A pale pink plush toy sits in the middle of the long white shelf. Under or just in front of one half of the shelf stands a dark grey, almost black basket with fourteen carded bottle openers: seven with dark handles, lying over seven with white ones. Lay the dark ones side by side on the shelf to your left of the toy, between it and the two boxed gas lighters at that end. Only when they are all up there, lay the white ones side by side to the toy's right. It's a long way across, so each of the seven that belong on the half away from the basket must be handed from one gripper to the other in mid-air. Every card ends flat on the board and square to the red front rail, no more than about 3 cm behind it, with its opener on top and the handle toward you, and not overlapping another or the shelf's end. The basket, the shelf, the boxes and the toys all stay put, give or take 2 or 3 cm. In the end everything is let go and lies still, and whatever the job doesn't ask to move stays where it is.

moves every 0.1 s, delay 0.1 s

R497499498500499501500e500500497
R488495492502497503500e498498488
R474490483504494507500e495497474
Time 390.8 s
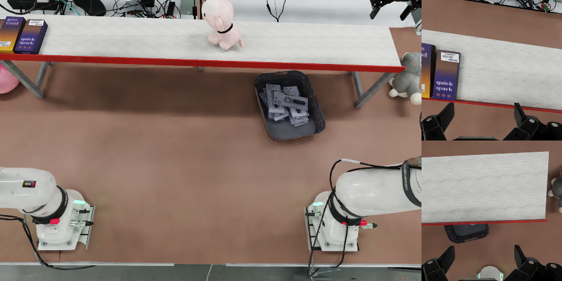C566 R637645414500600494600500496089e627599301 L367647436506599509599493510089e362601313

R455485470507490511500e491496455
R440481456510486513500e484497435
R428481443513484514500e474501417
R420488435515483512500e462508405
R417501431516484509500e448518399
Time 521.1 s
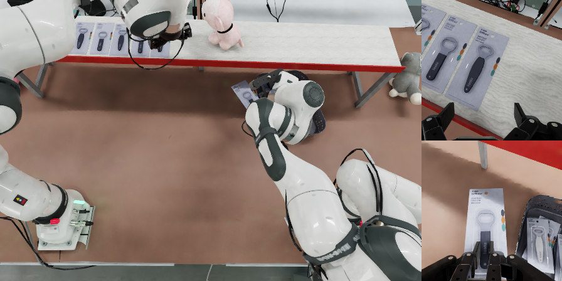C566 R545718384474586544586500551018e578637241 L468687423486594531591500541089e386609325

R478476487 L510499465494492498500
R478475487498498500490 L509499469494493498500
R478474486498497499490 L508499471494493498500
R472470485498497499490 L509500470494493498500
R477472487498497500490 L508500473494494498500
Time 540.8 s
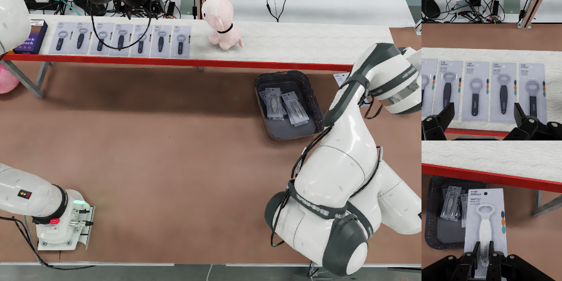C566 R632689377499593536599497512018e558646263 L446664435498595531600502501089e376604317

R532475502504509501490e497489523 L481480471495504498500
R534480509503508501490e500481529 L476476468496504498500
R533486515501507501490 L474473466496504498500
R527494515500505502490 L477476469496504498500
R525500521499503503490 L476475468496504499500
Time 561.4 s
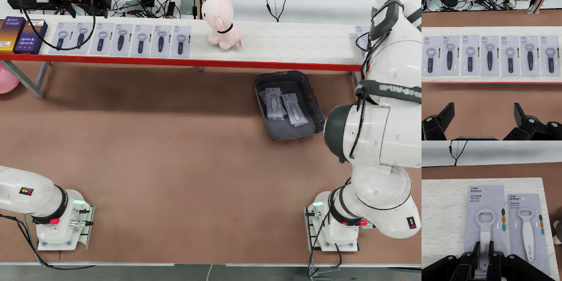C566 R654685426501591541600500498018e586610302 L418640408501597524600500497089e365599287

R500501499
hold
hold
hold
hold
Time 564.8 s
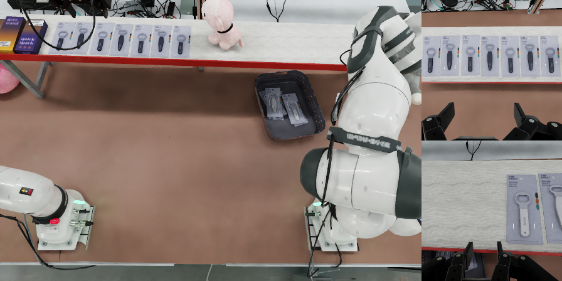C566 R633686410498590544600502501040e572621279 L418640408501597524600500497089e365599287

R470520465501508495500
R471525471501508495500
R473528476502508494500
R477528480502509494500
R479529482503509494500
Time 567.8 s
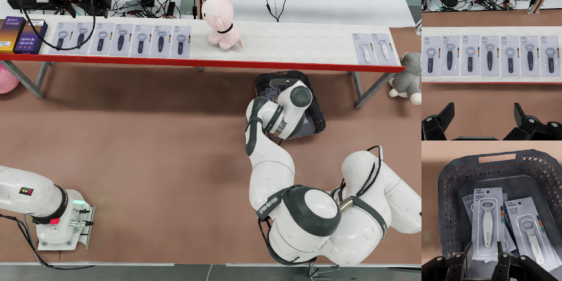C566 R579752401506590542600494497040e554654265 L418640408501597524600500497089e365599287

R508510511498501498500
R508510511
R508510512498501498500
R508508511
R509506510
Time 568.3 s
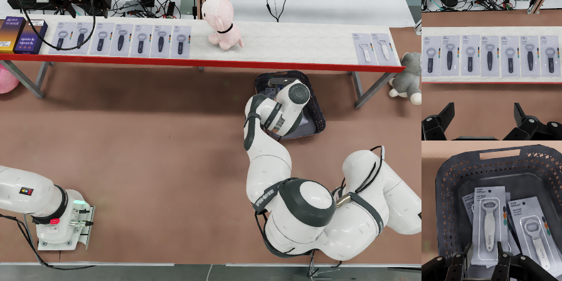C566 R578755402506591540600495497040e553654268 L418640408501597524600500497089e365599287

R510504508
R510503506
R510502505
R510502505
R510501506
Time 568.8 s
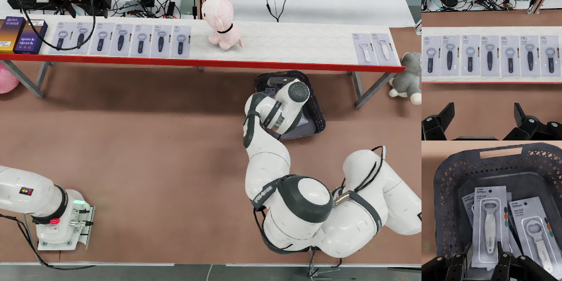C566 R579756403506592539600495497040e552656269 L418640408501597524600500497089e365599287

R509499506
R507498505
R504498503
R501498501
R499498499
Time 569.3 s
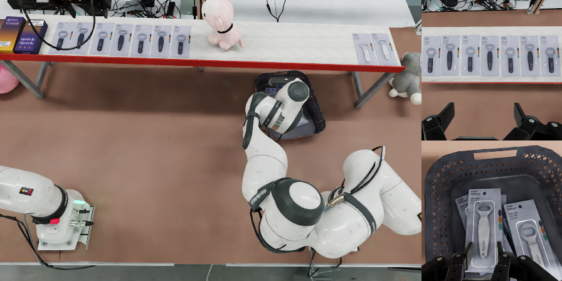C566 R581756405509591540600492497040e550660269 L418640408501597524600500497089e365599287

R498499498
R498499498
R498499498
R498500497
R498500497
R498500497
R498500497
R498500497
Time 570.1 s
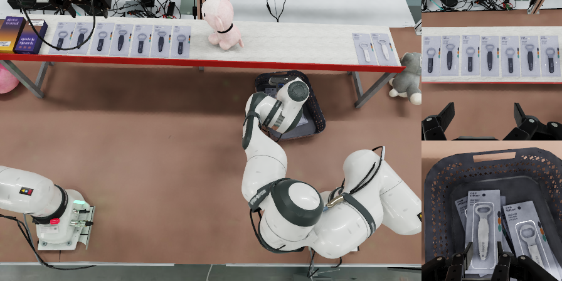C566 R581755405509591541600492497040e550661269 L418640408501597524600500497089e365599287

R498506500
R498512503
R498519504
R500524506
R502520507
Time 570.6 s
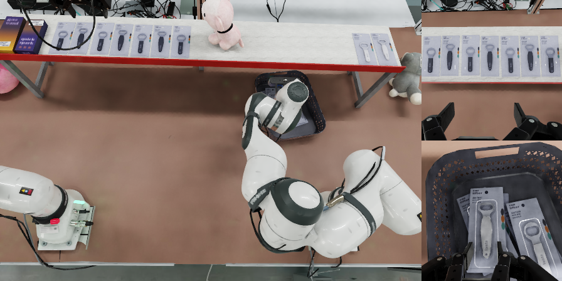C566 R579759404506592539600495496040e550661270 L418640408501597524600500497089e365599287

R505513508
R506506509502499498500
R506502509502498497500
R506502508502498497500
R506502508502498497500
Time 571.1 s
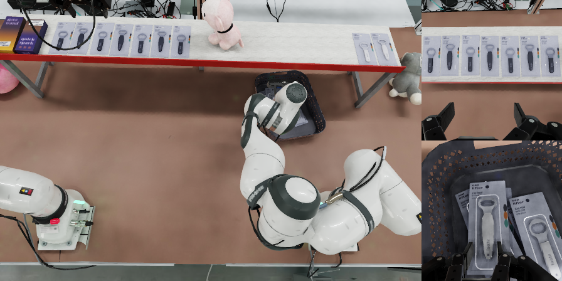C566 R579761404506592538600496495040e549661272 L418640408501597524600500497089e365599287

R506502507502498497460
R505502506502499498460
R504502504501499498461
R502502502501499499477
R501503500500500499483
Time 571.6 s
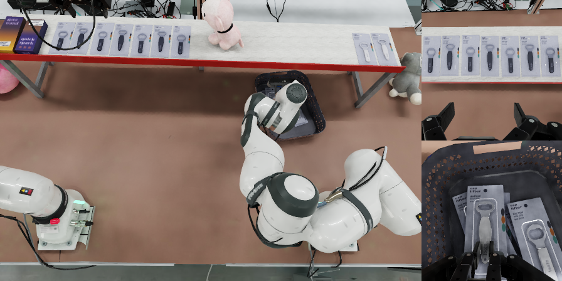C566 R580761406507591540600494497018e549662273 L418640408501597524600500497089e365599287

R501503499500500499483
R502496494501500500483
R503490490503501500490
R508478480504501501490
R513467470505501501490
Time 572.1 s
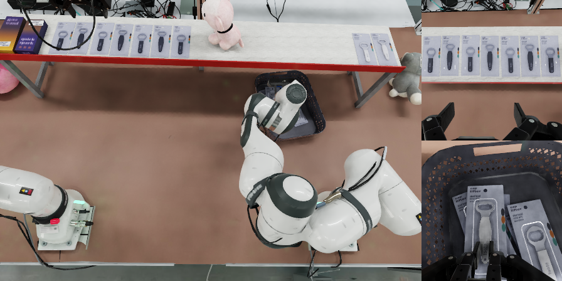C566 R581760406508590542600493497018e551662269 L418640408501597524600500497089e365599287

R520449462502500502490
R523435457498499504490
R527428454492498505490
R529430451487499507490
R530436449484501508490
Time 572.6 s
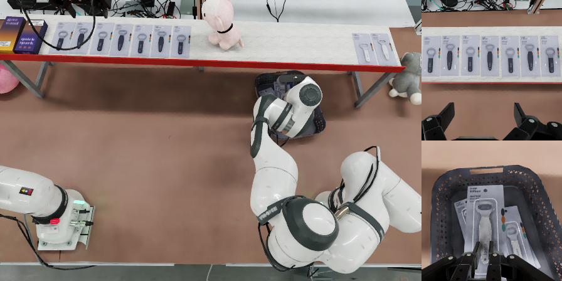C566 R589734397507590544600492501018e558655256 L418640408501597524600500497089e365599287

R531441450483502508490
R530445450485503507490
R529446451486504506490e524483477
R530446451489504505490e520496475
R532444451492505503490
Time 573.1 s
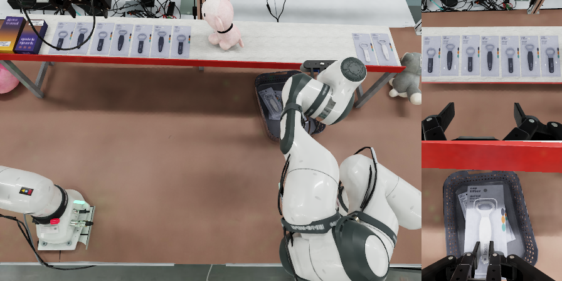C566 R597712386500595532600499503018e566647248 L418640408501597524600500497089e365599287

R535441457498505502490
R536439462502505501490
R537443480506505501490
R538448497508505501490
R536466512505504500490
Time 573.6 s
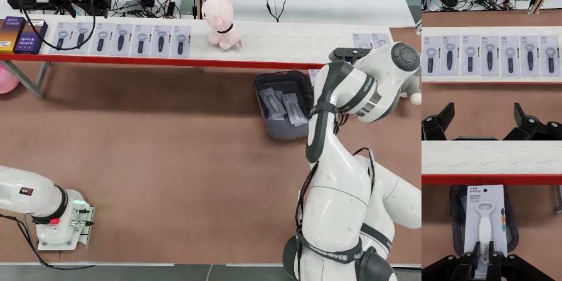C566 R606686379498592540600502500018e568649244 L418640408501597524600500497089e365599287

R536482523501503500490
R538494532497503499490
R536502538495503500490
R533507543493502502490
R529509545493502504490
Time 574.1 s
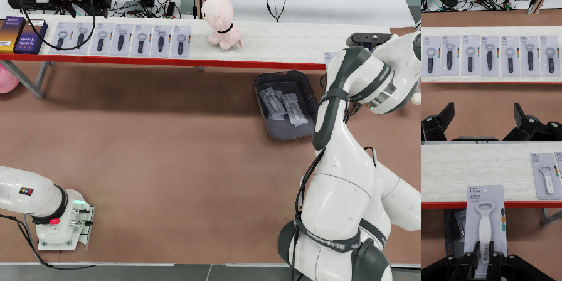C566 R615679389503589545600498498018e565644252 L418640408501597524600500497089e365599287

R526509546494501505490e512439561
R525509547495501505490
R525509546495500505490
R525509546496500505490
R525509545496500506490
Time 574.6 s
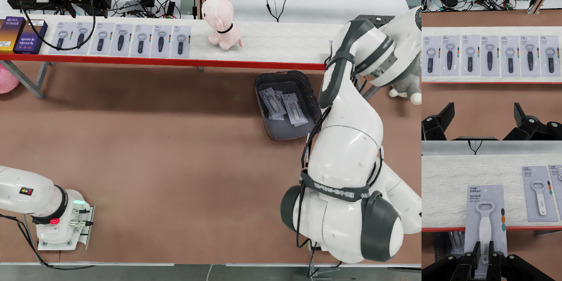C566 R622680404503591542600498497018e566630269 L418640408501597524600500497089e365599287

R525509545497500507490
R519508533497500506490
R519509531498499506490
R518509528498499506490
R518509526498499505490
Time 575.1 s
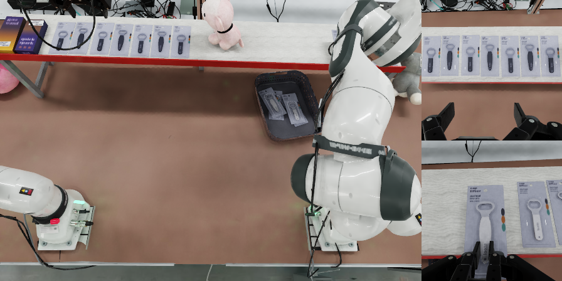C566 R627680418501591542600500497018e571621283 L418640408501597524600500497089e365599287

R516509519498500505490
R516510517498500505490
R515511514498500504490
R515512513498500504490
R515512511498500504490
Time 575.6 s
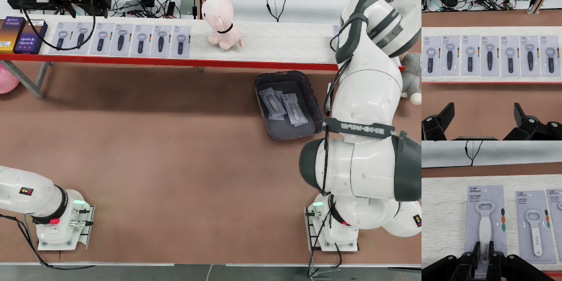C566 R629682423500591542600501498018e574617289 L418640408501597524600500497089e365599287

R515511510498500504490
R515511510499501504490
R515510510499501503490
R514510509499500503490
R512509506498500504490
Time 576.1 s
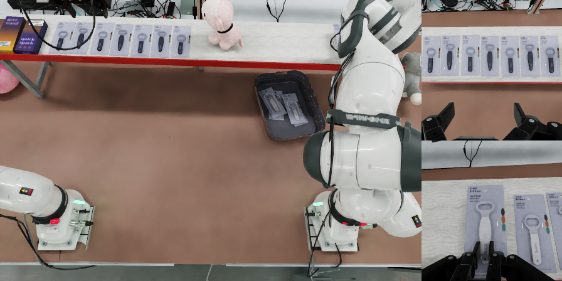C566 R631683426500591542600501497018e576616292 L418640408501597524600500497089e365599287

R511508504498500504490
R511507503498500504490
R511506502498500503490
R511506501498500503490
R511507501498500503490
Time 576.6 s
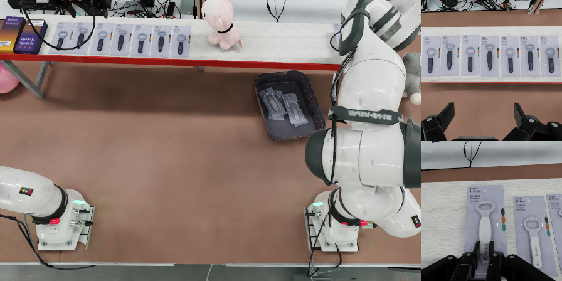C566 R632684427499591542600502497018e578614294 L418640408501597524600500497089e365599287

R510507500498500503490
R508506500498500503490
R504504500
hold
hold
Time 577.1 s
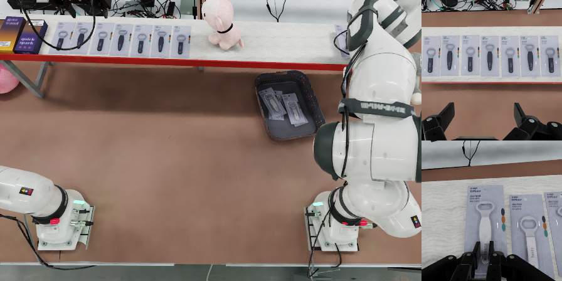C566 R634686428496591540600505498018e581612295 L418640408501597524600500497089e365599287

R499498498
R499498497
R499499497
R499499497
R499499497
R499499497
R500499497
R500500497
R501500497
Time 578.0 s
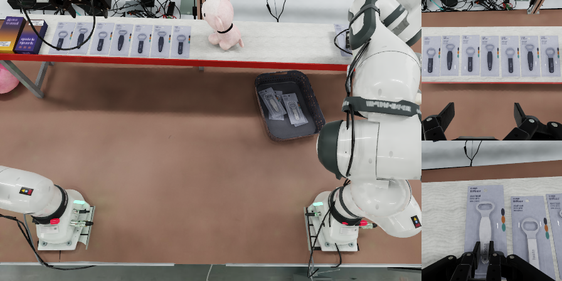C566 R634685428496591541600505498018e582612295 L418640408501597524600500497089e365599287

R501501497
R501502496
R500503497
R500503497
R499502498
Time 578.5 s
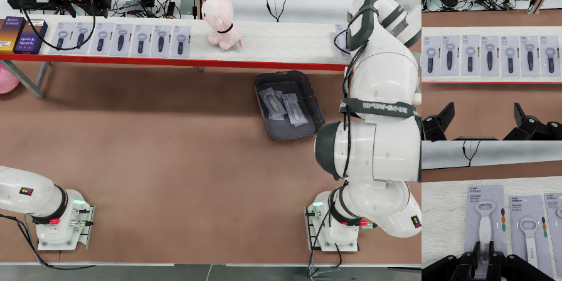C566 R634685427497591540600504497018e581612295 L418640408501597524600500497089e365599287

hold
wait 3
R500508499501500499490
R501517498501501497490
R501523498501501497490
R502524501502501497490
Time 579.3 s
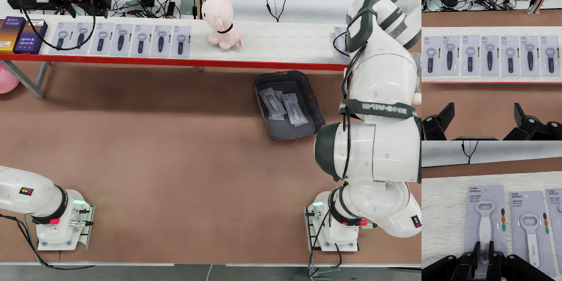C566 R634689425498592539600503497018e581613295 L418640408501597524600500497089e365599287

R501518503503501498490
R501511505503500499490
R500505507503500500490
R499503507504500500490
R499503507503500500490
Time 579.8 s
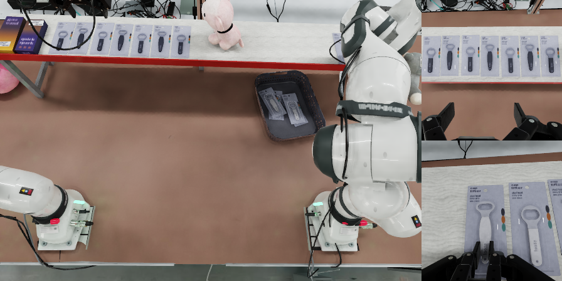C566 R635693425500592538600502496018e580613295 L418640408501597524600500497089e365599287

R499504507503500500490
R499504507503500500490
R499504507503500500490
R499504507503500500523
R499504507503500500523
R500503506503499500523
R501502504502499500514
R502493502
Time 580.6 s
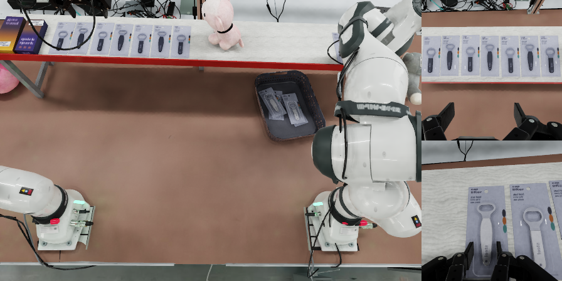C566 R634693426500591541600502495040e580613294 L418640408501597524600500497089e365599287

R502486499
R497479489
R492472479500498501500
R483472468499497501500
R478476460500497501500
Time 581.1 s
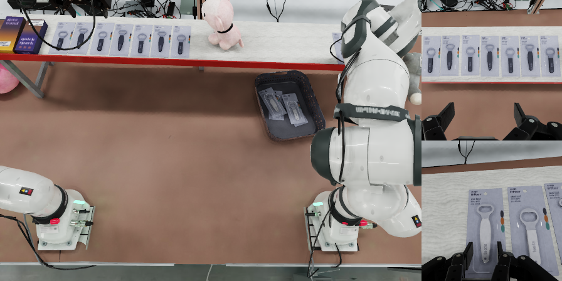C566 R633688424499591542600503495040e578615290 L418640408501597524600500497089e365599287

R476485454500498499500
R476492450501500498500
R475502451501502498500
R475509452502504498500
R476518458502506497500
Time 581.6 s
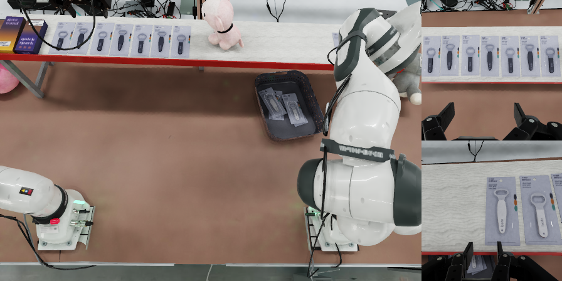C566 R625685410499590544600502498040e571623275 L418640408501597524600500497089e365599287

R476525463502507497500
R478531471502508496500
R480535478503508495500
R483538485503508495500
R484539488503507495500
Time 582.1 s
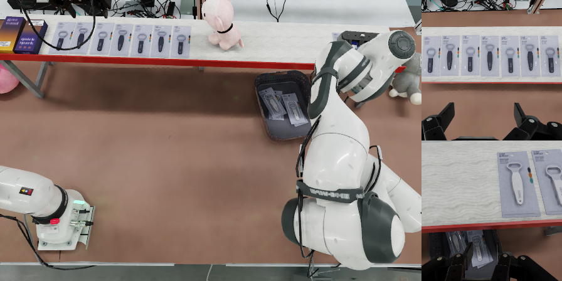C566 R615699401507588547600497491040e565636261 L418640408501597524600500497089e365599287

R485540491503506496500
R484540493502505497500e494523485
R484540495502504497500e495518490
R484540496502503498500
R485540497502501498500
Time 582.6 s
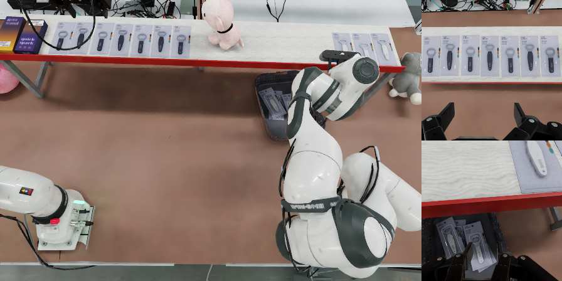C566 R611713400513586549599493487040e562643257 L418640408501597524600500497089e365599287

R485541496
R485543495500497500500
R485544495500495501500
R487546493498492503500e499489515
R488548492497490504500
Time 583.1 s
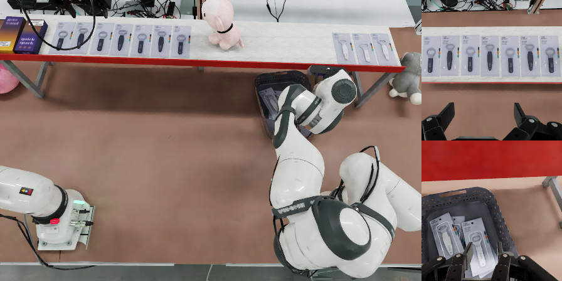C566 R608730399513584553599491489040e559647259 L418640408501597524600500497089e365599287

R490548491494487505500
R491548491493485506500
R490535493493488506500
R487533493491487508500
R483531494490487509500
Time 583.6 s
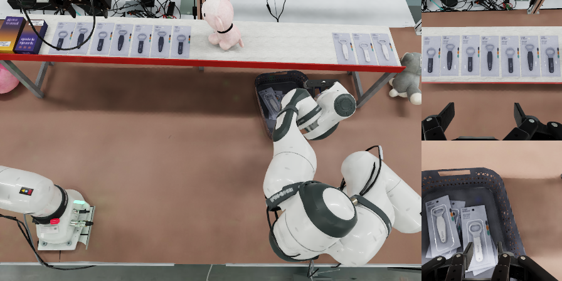C566 R610742397506586551600492501040e557647266 L418640408501597524600500497089e365599287

R480531495490486509500
R480524497492489508500
R479520501494491507500
R478517503496493507500e503484525
R477517503496493506500e503485523
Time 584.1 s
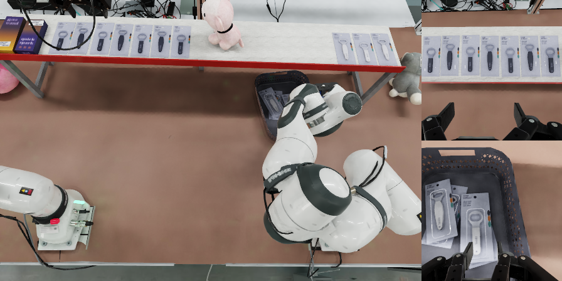C566 R611750395499589545599496511040e555645275 L418640408501597524600500497089e365599287

R477516503496494506500
R478514504496495507500
R478513504497495507500
R478513504497495507500
R478512503497495506500
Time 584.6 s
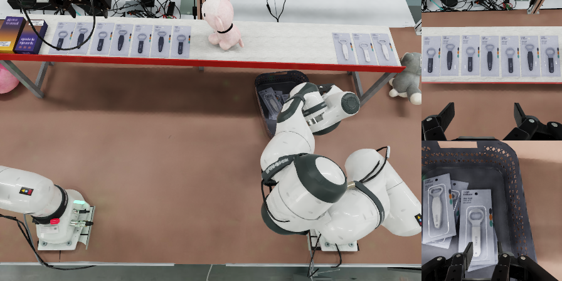C566 R610755396497590543599497514040e554645280 L418640408501597524600500497089e365599287

R478508503497495506500
R478505503497496506500
R478503502498496506500
R479502501498496506500
R479502501498496506500
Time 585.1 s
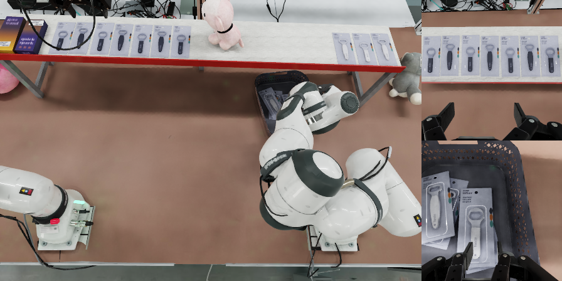C566 R610756397496591542599497515040e553645282 L418640408501597524600500497089e365599287

R479502501498496506500
R482501501498497505500
R488500501499498504500
R494499500
R498499500
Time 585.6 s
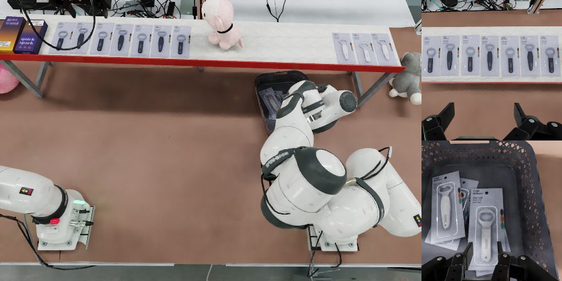C566 R605757397490591541598503518040e554643283 L418640408501597524600500497089e365599287

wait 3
R501500499
R501500499
R501500499
R501500499
R501500499
R502500499
R501507502499501498500
R501514505499501497500
R501521507499501496500
